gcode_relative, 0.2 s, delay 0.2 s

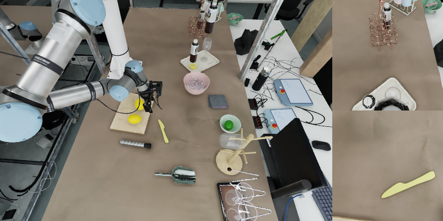R 308 -520 204, 20 -1 -98, -2 -100 0, 88. L 669 129 509, 0 48 -88, 100 -2 -1, 35. Camera 442 -1123 1026, -5 58 -82, 100 7 -1

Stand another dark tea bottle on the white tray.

T1 G91 G1 X0.0 Y0.0 Z0.0 A0.0 B0.0 C0.0 S87.1
T2 G91 G1 X-0.3 Y-3.2 Z-24.8 A0.0 B0.0 C0.0 S11.9
